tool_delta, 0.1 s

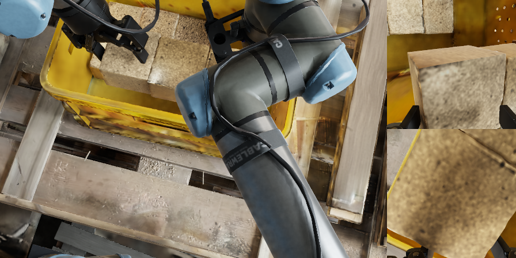R 116 809 360, 1 100 5, -29 -4 96, 66. L -126 794 367, 38 89 -24, 87 -43 -23, 88. Camera 1151, 0 96 28, 100 0 0

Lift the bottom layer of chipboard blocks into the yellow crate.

R506500534499501500499 L503488532499500500500
